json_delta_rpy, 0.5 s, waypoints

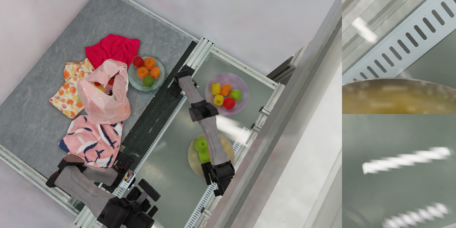R 193 -353 202, 25 -6 -97, 96 -11 26, 74. L 381 11 31, 15 -1 -99, -65 -75 -9, 74. Camera 170 -58 1053, -10 16 -98, 84 55 0

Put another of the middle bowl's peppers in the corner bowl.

{"right": {"position": {"x": 0.0, "y": -0.1, "z": 0.0}, "rotation": {"roll": -0.1, "pitch": 0.0, "yaw": 0.0}}, "left": {"position": {"x": 3.9, "y": 1.7, "z": -2.3}, "rotation": {"roll": 0.9, "pitch": -1.0, "yaw": 0.0}, "grip": 0.91}}
